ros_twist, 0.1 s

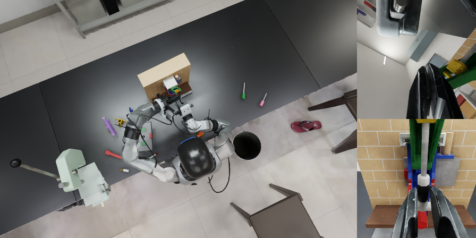R 328 -52 193, 100 6 3, 6 -100 0, 13. L 299 -50 292, 12 -95 -29, 78 27 -57, 0. Camera 17 69 1189, 20 -8 -98, -41 -91 -1

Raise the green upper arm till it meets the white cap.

right_twist: {linear: {x: 0.000, y: 0.001, z: 0.019}, angular: {x: 0.00, y: 0.00, z: 0.00}}
right_gripper: {position: 0.000}
left_twist: {linear: {x: 0.000, y: 0.000, z: 0.000}, angular: {x: 0.00, y: 0.00, z: 0.00}}
left_gripper: {position: 0.000}
